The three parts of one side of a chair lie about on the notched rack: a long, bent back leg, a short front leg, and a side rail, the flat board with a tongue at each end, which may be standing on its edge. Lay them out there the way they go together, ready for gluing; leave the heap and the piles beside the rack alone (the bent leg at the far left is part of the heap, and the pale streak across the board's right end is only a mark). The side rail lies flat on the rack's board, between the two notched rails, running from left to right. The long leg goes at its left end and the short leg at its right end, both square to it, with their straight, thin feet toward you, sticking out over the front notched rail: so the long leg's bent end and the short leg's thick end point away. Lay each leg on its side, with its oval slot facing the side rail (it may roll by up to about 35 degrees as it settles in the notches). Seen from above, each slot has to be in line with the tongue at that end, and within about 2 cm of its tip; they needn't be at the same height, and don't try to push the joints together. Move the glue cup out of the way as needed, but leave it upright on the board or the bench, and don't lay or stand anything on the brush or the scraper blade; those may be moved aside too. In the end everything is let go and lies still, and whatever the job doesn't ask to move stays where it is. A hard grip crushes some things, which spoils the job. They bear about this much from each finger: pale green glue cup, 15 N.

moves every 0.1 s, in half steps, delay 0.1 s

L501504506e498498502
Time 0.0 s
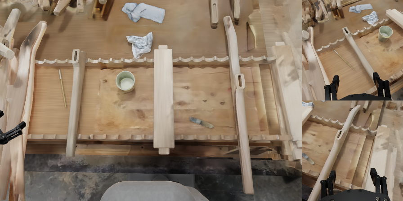C573 R607641274473559576594498535072e605646161 L392641282531557576591505459072e385645167

L510512521500504504500e491494511
L523526540499510506500e480488522
L537540559499516508500e471482534
L552554573499520508500e466476543
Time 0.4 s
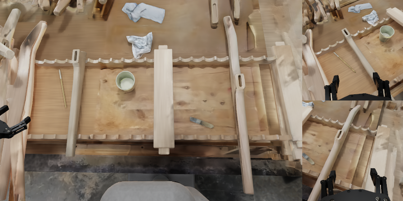C573 R607641274473559576594498535072e605646161 L395645290533557575589509455072e382643172

L569564580499522506500e463474553
L585574582500520504500e462472563
L600582577500520502500e464472569
L613590568498520498500e465474575
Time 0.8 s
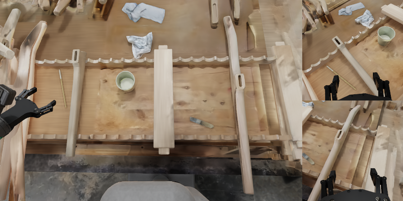C573 R607641274473559576594498535072e605646161 L411658307540557571581513443072e375638183

L618596556496518496500e471476582
L619598540497514494500e475480582
L615598522495510492500e483484579
L604596507491506491500e487488575
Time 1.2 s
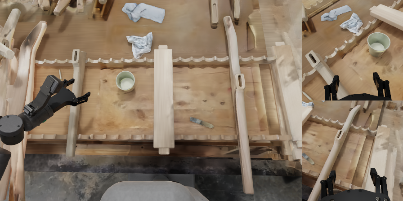C573 R607641274473559576594498535072e605646161 L434676317549555567577510436072e370634199

L591590496489504491500e492490572
L577580489491502491500e497494562
L560570485491500493500e500496550
L542554484490498497500e501498538
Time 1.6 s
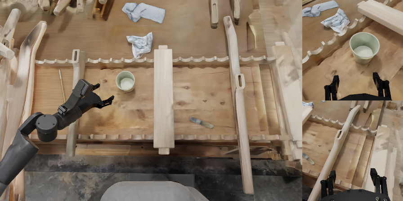C573 R607641274473559576594498535072e605646161 L449692317553556564577501436072e369632211

L525532488e500500522
L513514493e501500508
L504504496
hold
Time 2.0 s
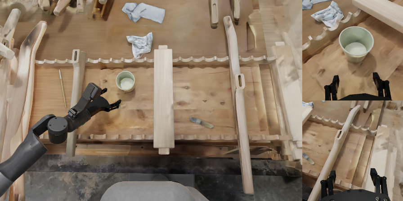C573 R607641274473559576594498535072e605646161 L452696315552558563577500436072e369632215

hold
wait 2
L507506507500500500460
L515514513500500500460
L513514511500500500471
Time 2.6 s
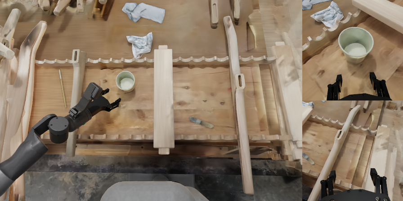C573 R607641274473559576594498535072e605646161 L454697317552557563577500436040e369632217

L511516509500500500490
L513520511
L511518509
L513516509
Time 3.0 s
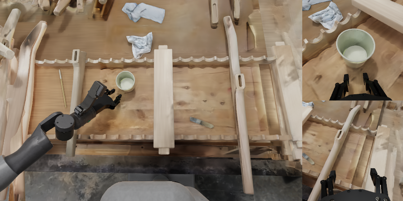C573 R607641274473559576594498535072e605646161 L456699319552557563577500436031e370631223

L515518513e508482541
L513516509e507478537
L509504515
L514498523
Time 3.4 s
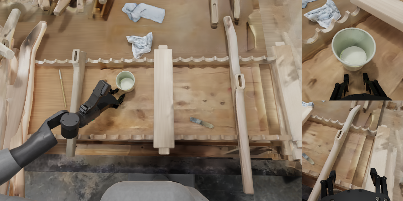C573 R607641274473559576594498535072e605646161 L459702321552557563577500436031e371629230

L518500524
L518498524
L518500524e518474544
L518500524e518472544
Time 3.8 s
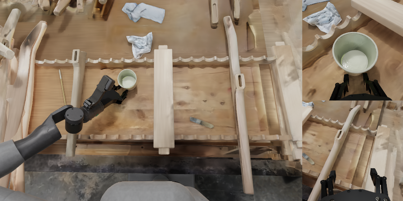C573 R607641274473559576594498535072e605646161 L463702326553557563577499437031e374627237

L516500523
L516498523
L514498521
L516500521
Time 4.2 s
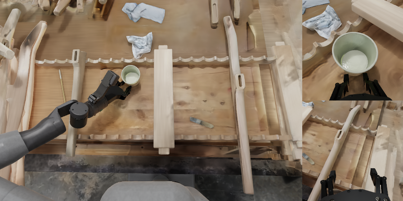C573 R607641274473559576594498535072e605646161 L466702330552557563577500436031e377624244

L518500524
L515500517
L513500515
L516500519
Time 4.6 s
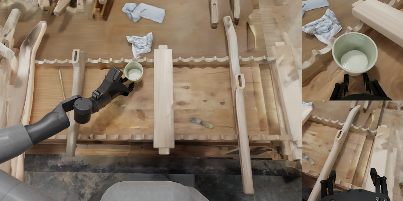C573 R607641274473559576594498535072e605646161 L469702334552557563577500436031e380623249

L516500519
L515500517
L511500513
L507500509
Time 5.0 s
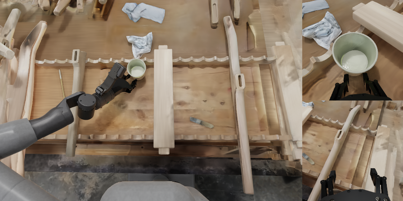C573 R607641274473559576594498535072e605646161 L471702337552557563577500436031e381623251

L485478485
L467456461
L462444455500500500540
L466444455500502500540
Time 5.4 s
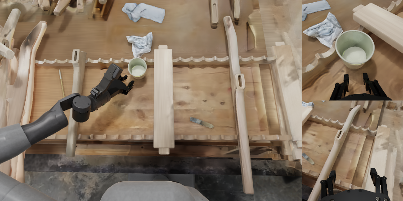C573 R607641274473559576594498535072e605646161 L466696331552558563577500436043e377622244

L480464476502502498529
L494486495502500498510
hold
hold
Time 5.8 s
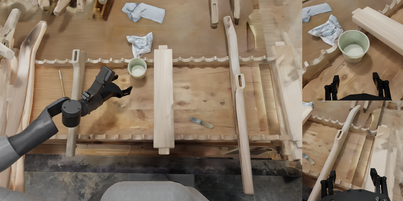C573 R607641274473559576594498535072e605646161 L464691328553557563577500436072e374623236

hold
L495488508504502504500e500496498
L483456531511508513500e500486496
L463412557520512524500e501474492
L437368579527510532500e501462486
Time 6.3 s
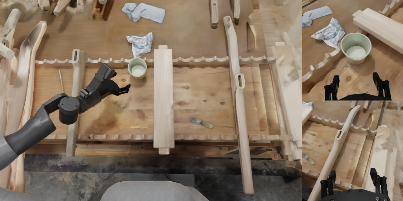C573 R607641274473559576594498535072e605646161 L460684333551558563572511432072e374620235

L414332585529506537500e502456480
L393310575529498539500e502454474
L385302556525488534500e503458470
L391314533520482526500e503464470
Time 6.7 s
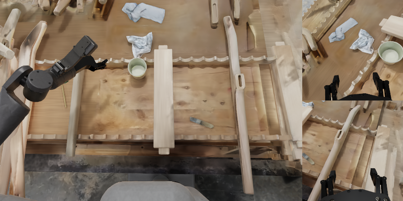C573 R607641274473559576594498535072e605646161 L440650347534559573565542436072e374612231

L412344514517484516500e500472472
L446398503511490507500e500484480
L476458500506494503500e501494492
L492492499
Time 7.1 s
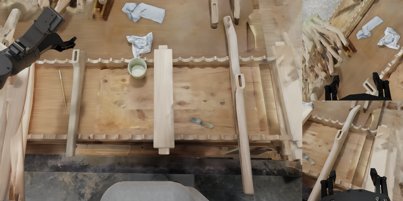C573 R607641274473559576594498535072e605646161 L427628349524554581566552446072e374608227

hold
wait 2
R500500502e500502502
R499502508502498498500e504506504
R499506516506494499500e505512510
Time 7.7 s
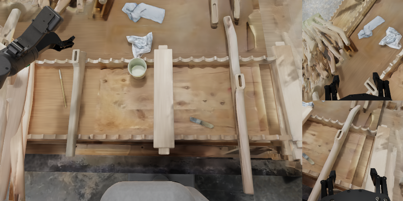C573 R607642275473559576594498535072e605647162 L427628348523554581566552446072e374608227

R498508524508492497500e509518517
R497510532510490497500e512524525
R492508541512486495500e515528531
R490510549515484493500e517530538
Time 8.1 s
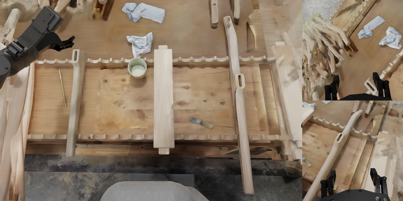C573 R606644281469554578590492542072e607651166 L427628348523554581566552446072e374608227

R483510555517480491500e516530542
R477510560519478490500e518530548
R470510566519478486500e519530554
R462508569519474484500e519526558
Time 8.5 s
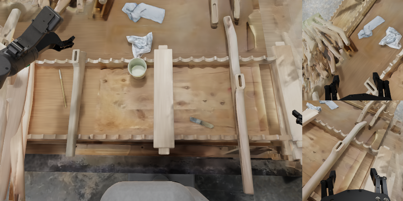C573 R602647293462548579582478553072e611657175 L427628348523555581566552446072e374608227

R454504570522472482500e521522562
R448502570522472480500e519518564
R440502567522470478500e518512566
R438500565524468474500e518504568
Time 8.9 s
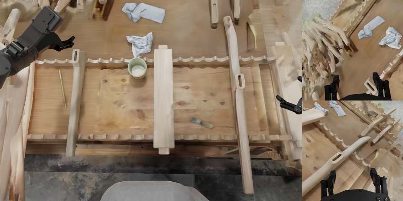C573 R592648307452542577564457564072e615660188 L427628348523555581566552446072e374608227

R436500561525468472500e518498566
R433502556523468470500e518492566
R433504550521468466500e517486564
R438504543521468466500e517480560
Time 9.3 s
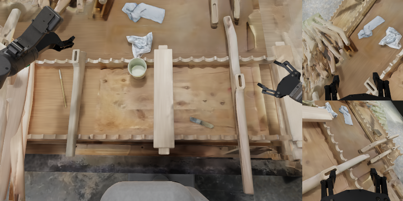C573 R578650318444542572536435567072e618659200 L427628348523555581566552446072e374608227

R445506535521468466500e515474554
R451514530519470464500e514472547
R460516525517470463500e512470543
R468518517515472465500e511468537
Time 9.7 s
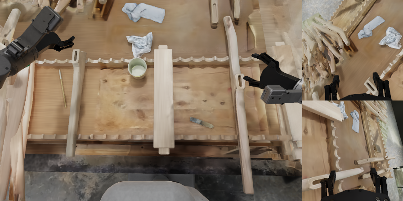C573 R568653324440548564501421561072e621654210 L427628348523555581566552446072e374608227

R479520514515474465500e510466529
R485522509513476467500e508466523
R495524506509480469500e508468519
R504524502506482472500e507470515
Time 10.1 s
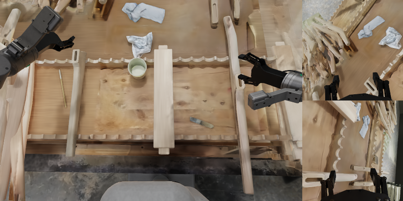C573 R565658326442557558472419551072e623648215 L427628348523555581566552446072e374608227

R508520501506482474500e505472510
R512520501506486478500e505476508
R512516499504488482500e504480504
R512514497501490484500e504484504
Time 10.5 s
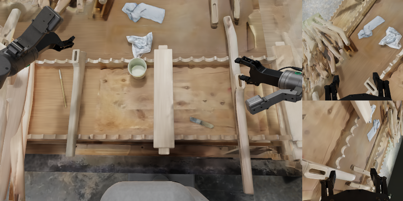C573 R566663326445564554453423544072e624643217 L427628348523555581566552446072e374608227

R510508499501494488500e502488502
R506504501501498494500e502494500
R504502500e500498498
hold
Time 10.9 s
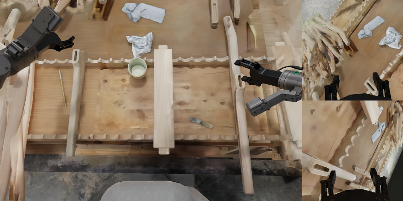C573 R567664325447567553448426542072e624641217 L427628348523555581566552446072e374608227

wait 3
R500502502e500500500
R494504505502498502500e500500502
R481504510506494505500e499504506
R471508514505492506500e497506512
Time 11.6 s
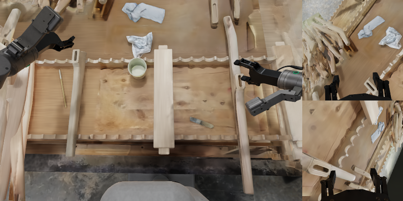C573 R566665326446565553448424540072e624641218 L427628348523555581566552446072e374608227

R460510517507490511500e496508518
R450512520507488511500e494510522
R442516517507486511500e494508528
R432514516509482513500e493508530
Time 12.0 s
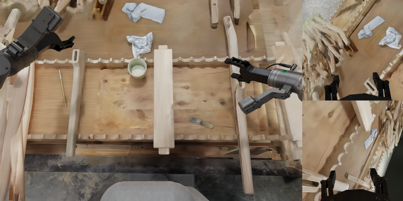C573 R557667330437558551451418531072e623643222 L427628348523555581566552446072e374608227

R427516512509480513500e491506533
R419516507509478513500e491502537
R416518499507476513500e489498539
R416520491507474513500e488494541
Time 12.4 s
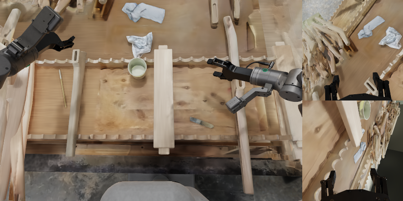C573 R541671331424548544456412519072e621643229 L427628348523555581566552446072e374608227

R417520483507472513500e486490543
R422522477503472510500e486486545
R428524472501470508500e484482545
R437524464501470506500e484478543
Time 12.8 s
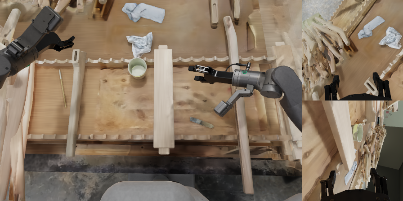C573 R524676326412539528461408507072e619641238 L427628348523555581566552446072e374608227

R449526461500474504500e485472539
R459526460498474502500e485470537
R471526459498476500500e485468535
R483522462496478500500e485466531
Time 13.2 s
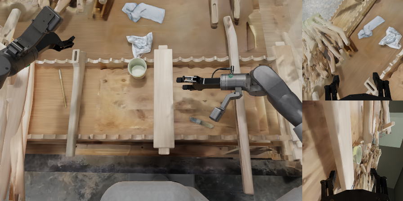C573 R515681318407536511464407500072e616636245 L427628348523555581566552446072e374608227

R493522465494480497500e486466527
R500520472494484495500e486466523
R504516474496486496500e488468519
R508512481496490496500e491472515
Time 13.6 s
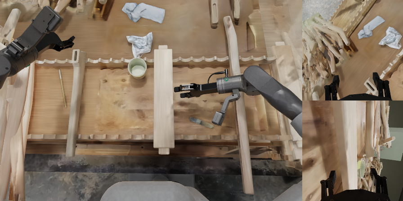C573 R515685311407538497462407500072e613630250 L427628348523555581566552446072e374608227

R509510485496492498500e491478511
R509508489496494498500e493484507
R506504495e495490506
Re498494502
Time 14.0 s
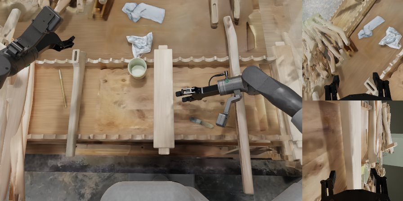C573 R517687308408539493461408501072e612626251 L427628348523555581566552446072e374608227

hold
hold
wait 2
R493500511
R486498521
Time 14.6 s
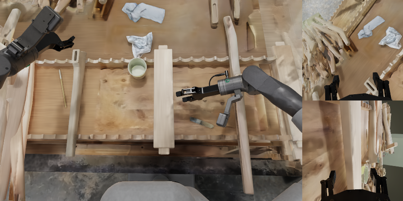C573 R516686309408539493461408500072e611626252 L427628348523555581566552446072e374608227

R484498525
R488500517500502500500
R485506507
R478512500
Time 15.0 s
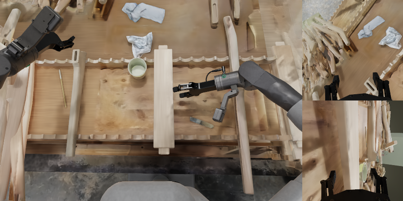C573 R513686313408539494461408501072e608625256 L427628348523555581566552446072e374608227

R472516494e484492517
R472516494e484492517
R474514496
R474512496
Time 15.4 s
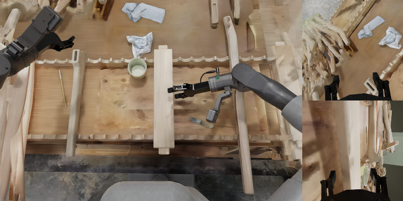C573 R508688313408538494461408501072e606625258 L427628348523555581566552446072e374608227

R474514494
R480512494
R488508497
R492508497
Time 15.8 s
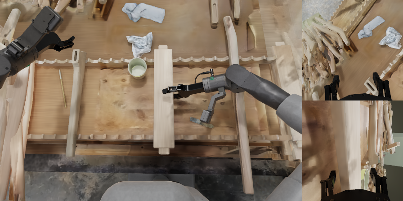C573 R504690312408538493461408501072e604625260 L427628348523555581566552446072e374608227

R496502498500500500460
R500496498500500500460
R500492498500500500460
R498486500500500500460
